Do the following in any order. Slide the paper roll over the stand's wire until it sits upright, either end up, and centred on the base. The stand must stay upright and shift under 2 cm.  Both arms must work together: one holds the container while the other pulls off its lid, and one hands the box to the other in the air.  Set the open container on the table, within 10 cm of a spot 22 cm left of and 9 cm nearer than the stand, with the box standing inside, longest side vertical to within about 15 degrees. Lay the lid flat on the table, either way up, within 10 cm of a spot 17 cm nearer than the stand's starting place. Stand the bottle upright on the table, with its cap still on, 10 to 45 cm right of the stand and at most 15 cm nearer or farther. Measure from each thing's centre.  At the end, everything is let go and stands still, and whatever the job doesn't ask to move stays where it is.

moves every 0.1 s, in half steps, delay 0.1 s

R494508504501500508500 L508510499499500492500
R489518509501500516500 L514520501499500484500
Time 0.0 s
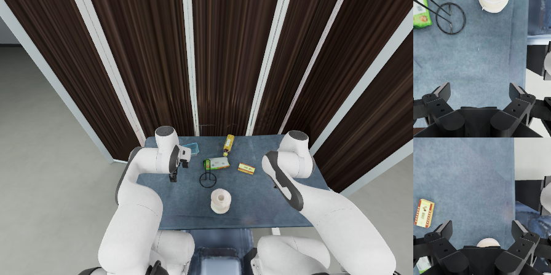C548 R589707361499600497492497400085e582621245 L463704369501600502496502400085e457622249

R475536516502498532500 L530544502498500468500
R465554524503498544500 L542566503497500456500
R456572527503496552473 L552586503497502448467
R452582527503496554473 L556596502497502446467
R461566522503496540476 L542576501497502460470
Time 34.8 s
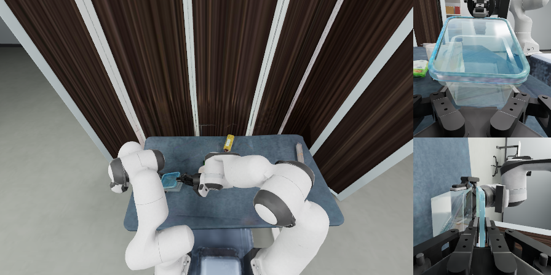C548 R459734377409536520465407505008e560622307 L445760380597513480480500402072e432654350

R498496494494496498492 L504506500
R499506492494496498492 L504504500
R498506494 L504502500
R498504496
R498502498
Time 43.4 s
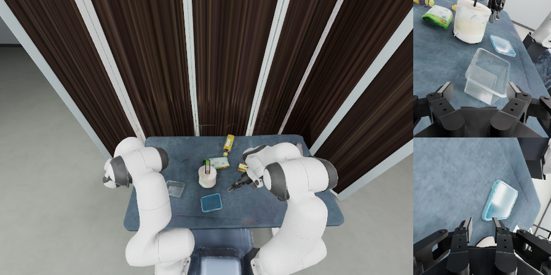C548 R541765375432569475445430454030e576625320 L432759385587548490508465406078e440641343

R535504542512484475528 L569456478477478511500
R539504546514484473528 L569456478477476513500
R547502553516482471524 L577452477473474514500
R537500546512486475516 L565458482479478511500
R539498550514484475534 L569454482479476511491
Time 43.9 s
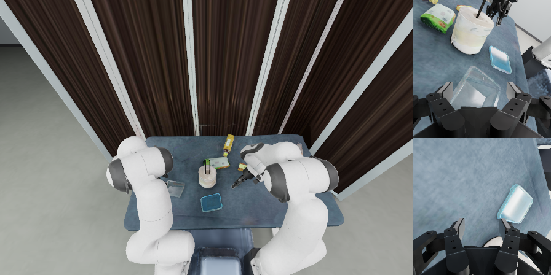C548 R548765381443578476443440444051e576624319 L443751384586550491517454413078e446631334

R544498555514482473527 L571452482479474513491
R550498561518480469525 L577448479475472514494
R539498554514486475517 L563456480481478511500
R540498556514486475508 L567454478481476511500
R544498557516484473500 L569456478479476511500
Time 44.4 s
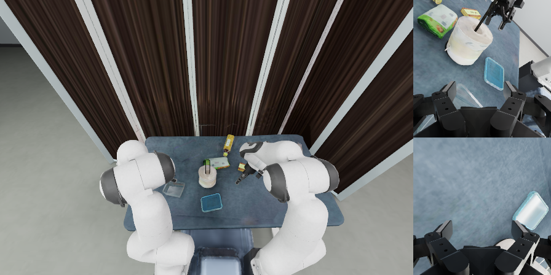C548 R556763389456587478443454432085e576624319 L457742383584553494530443423069e450621318

R550498565518482471500 L579452475475474514500
R538498556514486475500 L565462478481480511500
R540498558514486475500 L569460476481480513500
R544500561516484473500 L569458476477478513500
R550500569518482471500 L576456473475476516500
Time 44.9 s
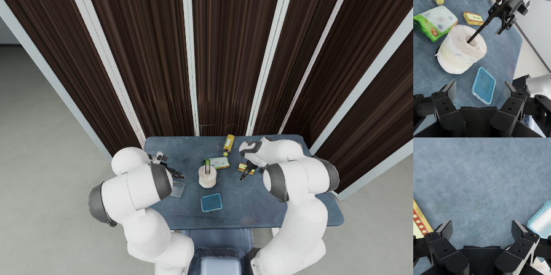C548 R563762396466592482445465424085e576624319 L468734382583555496539436434069e451616305

R538502560514486475500 L561464474481480513500
R540502562514484475500 L562464474481480515500
R544504567516482473500 L564464472479478515500
R551502575518480471500 L572462471475476516500
R540504566516484475500 L559472474481480515500
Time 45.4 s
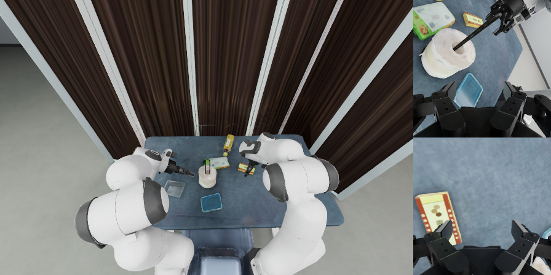C548 R572759404481597488451480415085e575624319 L482726380581558497550429450069e450614290

R540504568516484475500 L561470476481480515500
R545504571518482473500 L563470476479476515500
R551502579520478471500 L573466477477474515500
R538502568516482475500 L557474480483478513500
R523504551511488483500 L561472480483476513500
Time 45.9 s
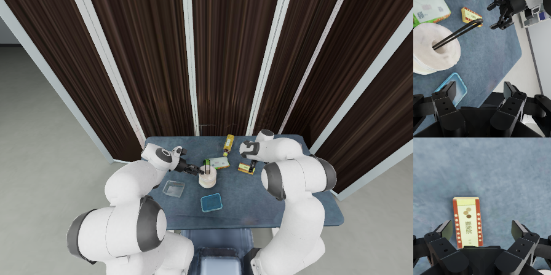C548 R579758412492600496457493410085e575625321 L494720378578562496557426464069e450614280

R510506537507492488500 L563472482481474513500
R504508530505494490500 L569472482479472513500
R504508528503494492500 L557478484485476511500
R502508526503494492500 L549482485487478511500
R502508526503494492500 L539488488489478511500
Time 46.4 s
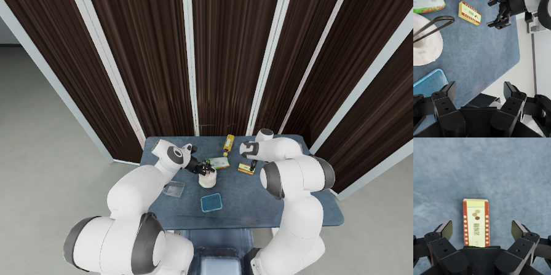C548 R582758415496600498460497409085e574626322 L508712375575566495564426481069e451615272

R502508524503496492500 L533490490489478511500
R501506516504498494500 L531492490491480509500
R501504508 L526494492493484508500
L520496493495484508500
L514496497497486508500
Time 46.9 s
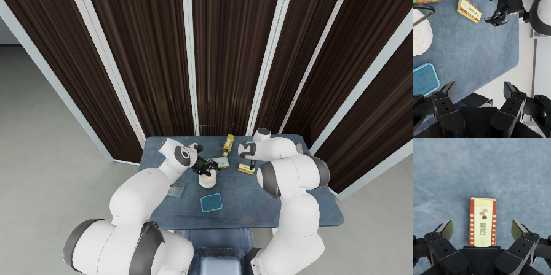C548 R582759419500600500463500407085e572628324 L515710373573568495567427491069e451615270

R502496498 L514496499496486506500
R500496498 L514496499498486506500
R498496496 L514494499498486506500
R498496496 L510496501498488506500
R498496496 L506498502500490506500
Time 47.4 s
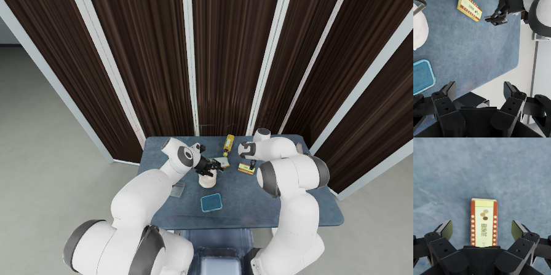C548 R583759419501600500461501408085e572628324 L519709372572569495569427496069e451615268

R498496496 L500500504502490506500
R498496496 L498502506502492504500
R498496496 L498502506502492504500
R498496496 L498502504502492504500
R498498496 L498502502502492504500
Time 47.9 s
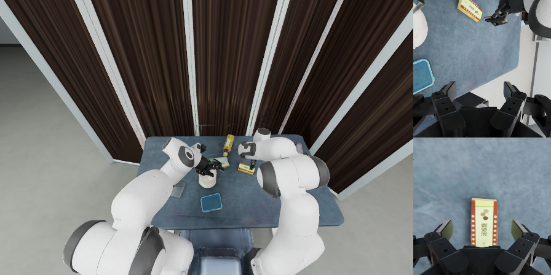C548 R582759419501600500461501408085e572628324 L519708372572569496569428497069e451616268

R498500496 L498502498502494504500
R498502494 L498502496
R498502494 L496502494
R500502496 L496502496
R500500498 L496502498
